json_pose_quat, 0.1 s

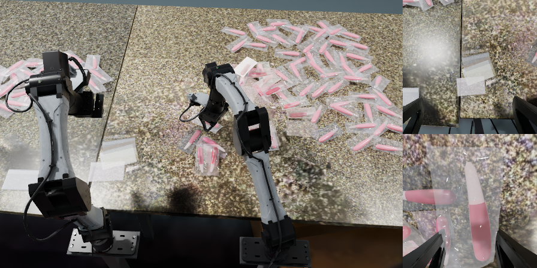R 443 -49 45, -9 16 -98, 86 -48 -16, 55. L 278 312 305, 46 1 -89, 2 -100 0, 98. Camera -357 -56 1102, 58 3 -81, 5 -100 0
{"right": {"position": [0.443, -0.049, 0.045], "rotation": [0.092, -0.861, -0.500, 0.001], "gripper": 0.055}, "left": {"position": [0.278, 0.312, 0.305], "rotation": [0.005, -0.972, -0.011, -0.234], "gripper": 0.098}}

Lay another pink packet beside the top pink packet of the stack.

{"right": {"position": [0.448, -0.049, 0.073], "rotation": [0.086, -0.858, -0.505, -0.031], "gripper": 0.049}, "left": {"rotation": [0.005, -0.972, -0.011, -0.235]}}
